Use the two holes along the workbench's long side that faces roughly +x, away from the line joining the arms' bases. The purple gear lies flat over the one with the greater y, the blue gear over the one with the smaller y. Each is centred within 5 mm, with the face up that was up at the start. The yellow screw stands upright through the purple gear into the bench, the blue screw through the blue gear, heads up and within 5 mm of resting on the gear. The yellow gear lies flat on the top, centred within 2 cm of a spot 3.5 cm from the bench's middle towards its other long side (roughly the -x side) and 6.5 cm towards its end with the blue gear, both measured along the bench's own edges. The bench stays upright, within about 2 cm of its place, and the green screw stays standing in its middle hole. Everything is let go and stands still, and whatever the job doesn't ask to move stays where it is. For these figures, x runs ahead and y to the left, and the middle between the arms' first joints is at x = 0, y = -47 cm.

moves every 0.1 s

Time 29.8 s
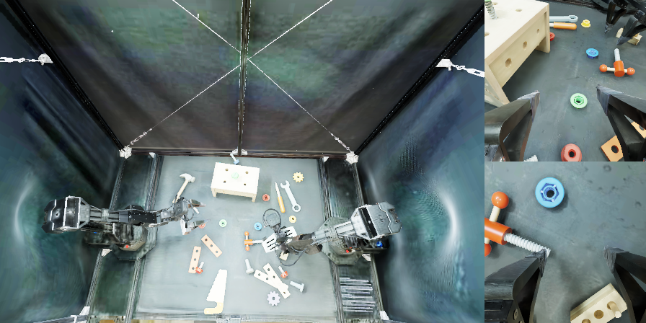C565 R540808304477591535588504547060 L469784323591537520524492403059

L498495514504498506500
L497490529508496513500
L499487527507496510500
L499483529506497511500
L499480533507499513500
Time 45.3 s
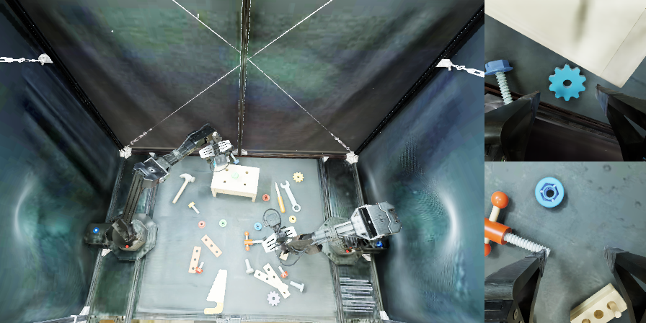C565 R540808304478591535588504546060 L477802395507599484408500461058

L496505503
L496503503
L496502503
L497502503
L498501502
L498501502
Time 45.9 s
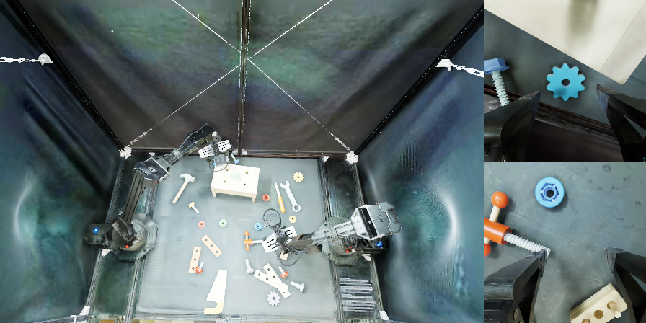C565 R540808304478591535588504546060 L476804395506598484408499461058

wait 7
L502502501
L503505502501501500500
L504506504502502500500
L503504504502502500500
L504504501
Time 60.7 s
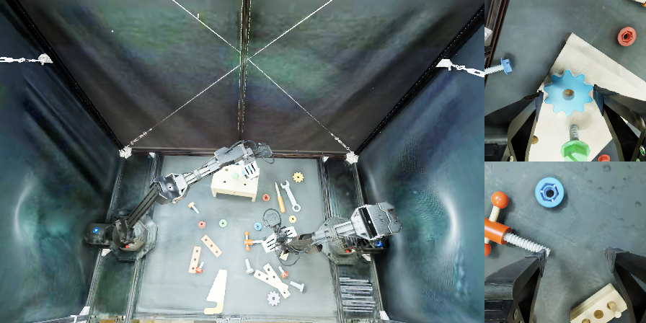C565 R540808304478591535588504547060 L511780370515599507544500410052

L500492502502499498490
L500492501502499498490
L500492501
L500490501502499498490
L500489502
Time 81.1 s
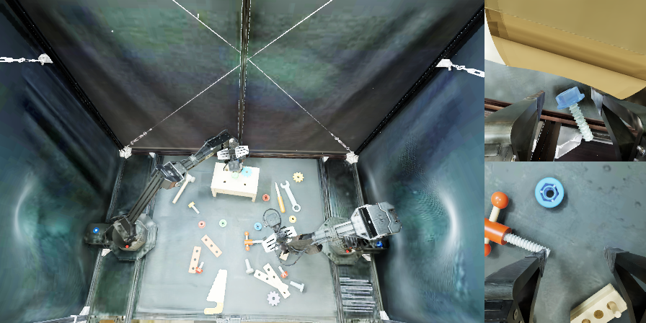C565 R540808304478591535588504546060 L500811397514599492402513484048

L497507500
L496507500
L496507500
L496507500
L496507500
L496507500
L496507500
L496507499
L496506500
L496505500
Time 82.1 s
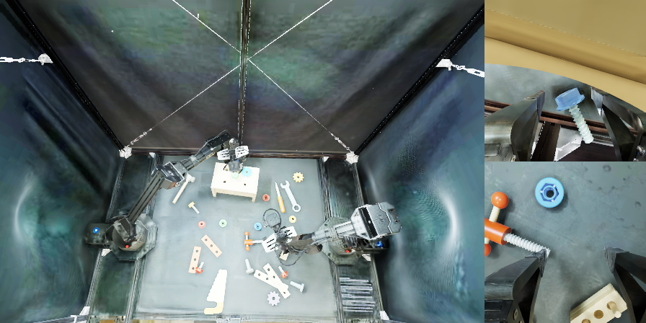C565 R540808304478591535588504546060 L500812397514599491402513484048

L497505499
L497505499
L497504500
L497503501
L497504500
L497503500
L497504500
L497504500
L497504500
L497504500
L497504500
L496504501
L497503500
L498503500
L497504501
L497504501
L497502501
L497503502
L496503503
L496502505
L496502505
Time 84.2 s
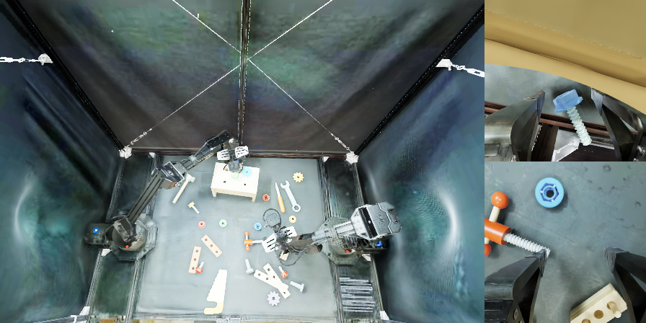C565 R540808304478591535588504546060 L500812396514599490402512483048

L497501505
L498501505
L498501505
L498502505
L498501505
L498501506
L498501505
L498499505
L498498504
L498496505
L499496503
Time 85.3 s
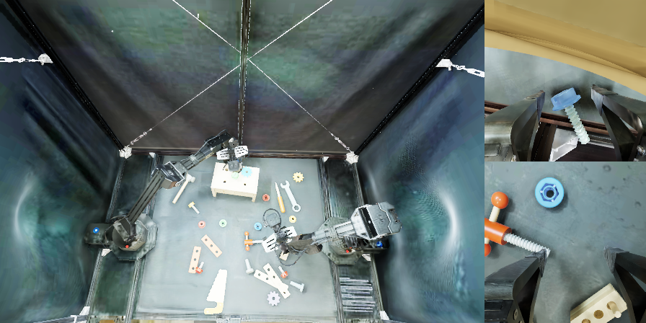C565 R540808304478591535588504546060 L499812397513599490402511483048

L500496503
L501496502
L501496502
L501497502
L502497501
L502497501
L501496502
L502497501
L501496502
L502496501
L502497501
L502496501
L502496501
L502496501
L501497501
L502496501
L501496502
L502496501
L502497501
L501497501
L502497501
L501497501
L501497501
L501497501
L502497501
L501497501500500500495
L501497501500500500495
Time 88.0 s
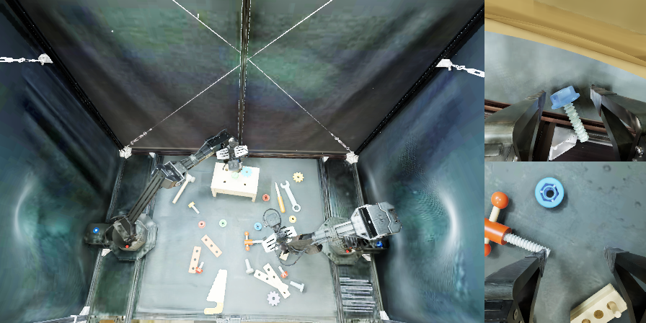C565 R540808304478591535588504546060 L499812397513599490402511483045

L501497501501501500490
L502498501501500499490
L502497501501500499490
L501498501500500499490
L500498500500500500490
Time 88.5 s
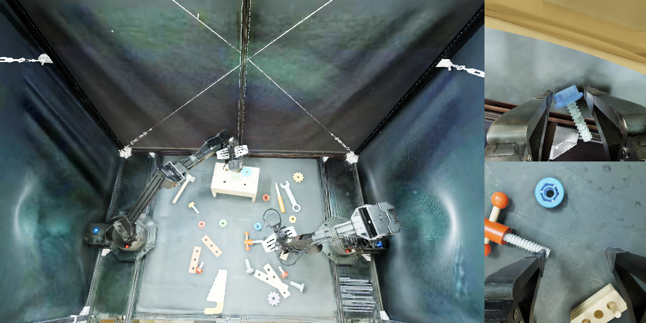C565 R540808304478591535588504546060 L499812397513599490402511483032

L500498501500500500490
L500498501500500500495
L501497501501500499495
L501498501501500499495
L501498500500500500505
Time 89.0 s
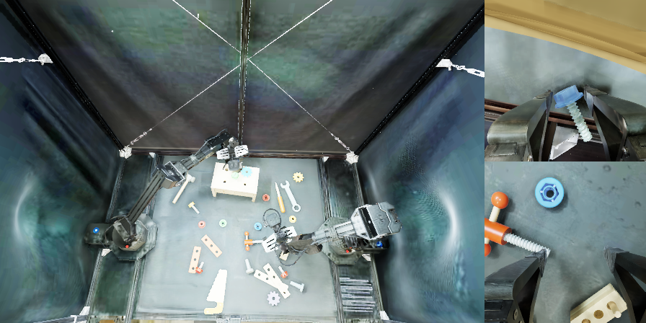C565 R540808304478591535588504546060 L499812397513599490402511483032

hold
L500497501
L500498501
L500497501
L501497501
L500497501
L501497501
L501498501
L500497501
L501498501
L501498501
L500498501
L501497501
L501498501
L501497502
L501497501
L501497501
L501497501
L501498501
L501497501
L501497501
L501498501
L501498501
L497495499501502500500
L493491497501505499500
L485487496500507500500
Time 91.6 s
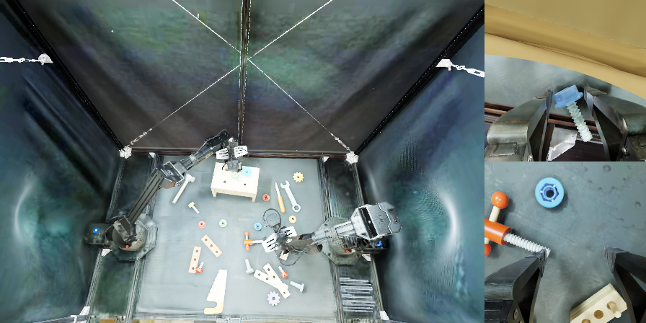C565 R540808304478591535588504546060 L498812397512599490401511487032

L480484497500507499500
L477477500502510497500
L477472502504513494500
L481468502506514489500
L486466501507514485500
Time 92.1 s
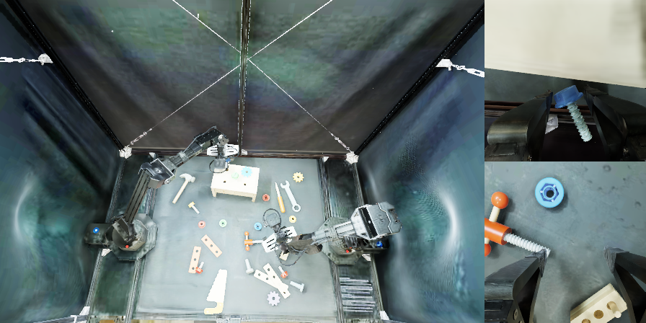C565 R540808304478591535588504546060 L489804397518598491402518506032

L486463499507510482500
L485463497507506480500
L480462496506500478500
L477463495504496477500
L470463491503491479500
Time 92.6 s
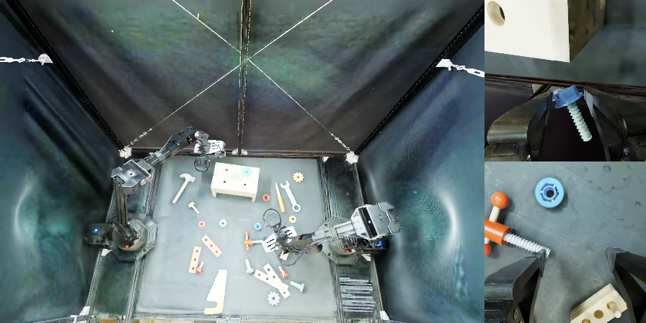C565 R540808304478591535588504546060 L480789396546589499412546513032

L465464486502488480500
L467473477504489486500
L471484471505490491500
L475492469505492494500
L478500465505493497500
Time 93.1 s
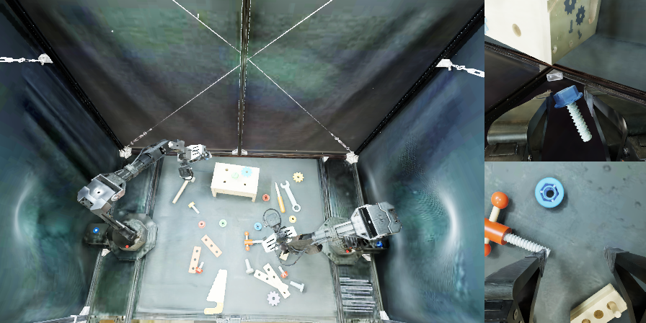C565 R540808304478591535588504546060 L466779387560579514420560505032

L480507462505494500500
L483511461505495502500
L485515459505496502500
L484519460504496503500
L485520460504496503500
